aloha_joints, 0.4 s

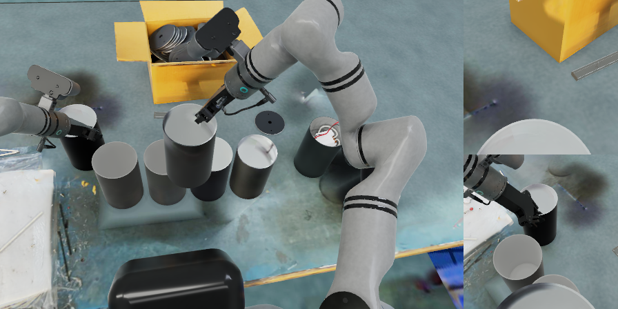R joints 82 66 -93 -67 -94 -105 177, 431 -103 339, 30 36 -88, 76 -65 -1, 8. L joints -76 -66 157 56 61 41 -165, 558 149 147, 47 -34 -82, -59 -81 0, 7. Camera -19 -9 889, 52 -20 -83, -19 -97 12
[-1.325, -1.150, 2.741, 0.982, 1.062, 0.719, -2.881, 0.11, 1.431, 1.151, -1.628, -1.177, -1.633, -1.841, 3.098, 0.13]

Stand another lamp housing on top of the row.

[-1.347, -1.126, 2.734, 0.985, 1.055, 0.751, -2.889, 0.00, 1.505, 1.184, -1.704, -0.941, -1.717, -1.761, 3.007, 0.00]
